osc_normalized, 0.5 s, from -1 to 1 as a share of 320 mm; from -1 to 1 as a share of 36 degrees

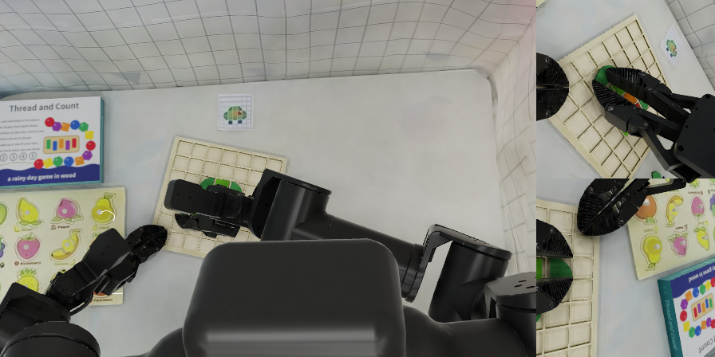R 258 157 26, 18 56 -81, 95 -30 0, 21. L 217 210 21, 41 -59 -70, -82 -57 0, 0. Camera 95 17 1264, 16 -2 -99, -10 -99 0

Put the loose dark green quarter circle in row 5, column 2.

[0.001, -0.001, -0.002, 0.000, 0.000, 0.000, 0.36, 0.002, -0.002, 0.002, 0.000, 0.000, 0.000, 1.00]
